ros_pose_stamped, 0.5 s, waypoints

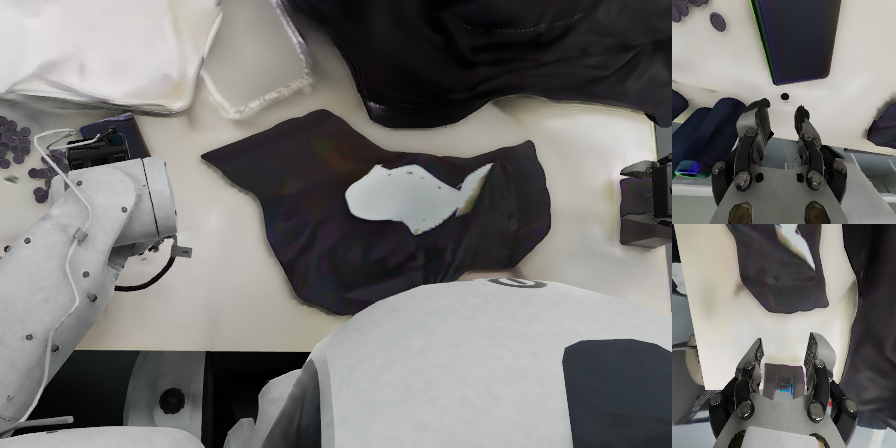R 288 -449 151, 8 47 -88, 100 0 9, 59. L 221 259 51, 0 0 -100, 24 -97 0, 31. Camera 110 203 858, 17 -26 -95, -3 -96 26
right_pose: {position: {x: 0.2885, y: -0.4490, z: 0.1515}, orientation: {x: -0.677, y: -0.694, z: -0.202, w: 0.138}}
right_gripper: {position: 0.0593}
left_pose: {position: {x: 0.2212, y: 0.2590, z: 0.0511}, orientation: {x: -0.993, y: -0.122, z: 0.001, w: 0.002}}
left_gripper: {position: 0.0310}

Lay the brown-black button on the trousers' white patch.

right_pose: {position: {x: 0.2882, y: -0.4488, z: 0.1514}, orientation: {x: -0.677, y: -0.694, z: -0.202, w: 0.138}}
right_gripper: {position: 0.0596}
left_pose: {position: {x: 0.2203, y: 0.2580, z: 0.0111}, orientation: {x: -0.993, y: -0.121, z: 0.002, w: -0.002}}
left_gripper: {position: 0.0308}
